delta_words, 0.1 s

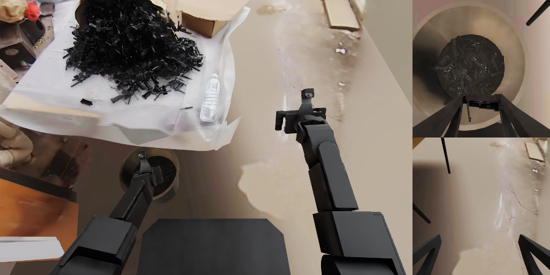R 300 512 383, 8 54 84, 99 -13 -1, 99. L -235 769 250, -11 87 48, 97 -2 26, 45. Base. Camera 1138, 0 87 49, 100 0 0

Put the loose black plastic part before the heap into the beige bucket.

L left 10 down 26 away 15 tipnear 1 close 6 B500500500
